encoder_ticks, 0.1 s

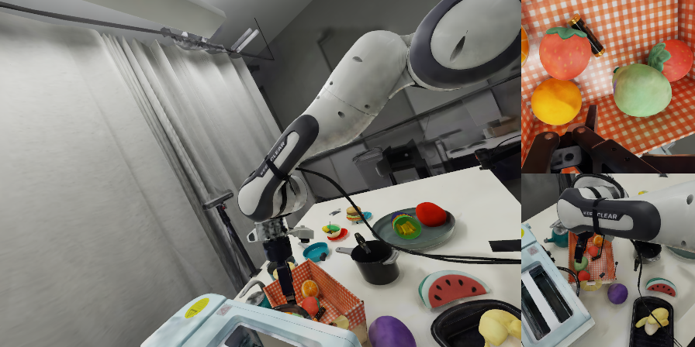R joints 2 48 1 -72 20 117 -47, 735 111 102, -6 32 -94, -64 71 28, 88. Camera 343 449 469, 66 -75 -6, -69 -58 -44
2074,2598,2059,1233,2281,3376,1511,88

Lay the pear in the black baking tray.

2084,2616,2066,1201,2288,3437,1500,88
